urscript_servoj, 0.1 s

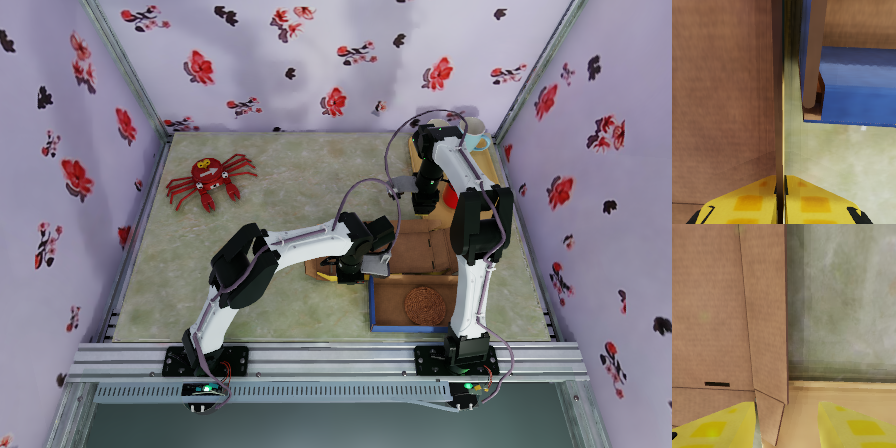R joints 8 124 110 -81 -3 -83, 393 -240 92, -10 5 -99, 99 2 -10, 31. L joints -60 121 94 -62 -2 29, 209 -44 38, 3 0 -100, -100 -2 -3, 2. Camera -174 2 949, 51 -1 -86, -1 -100 1
servoj([0.1356, 2.1638, 1.9210, -1.4191, -0.0593, -1.4483]) # right
rq_move(169) # right
servoj([-1.0421, 2.1183, 1.6448, -1.0824, -0.0304, 0.5039]) # left
rq_move(249) # left

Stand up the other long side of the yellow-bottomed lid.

servoj([0.1476, 2.2035, 1.9264, -1.4315, -0.0579, -1.4447]) # right
rq_move(166) # right
servoj([-1.0433, 2.1247, 1.6426, -1.0880, -0.0305, 0.5111]) # left
rq_move(255) # left
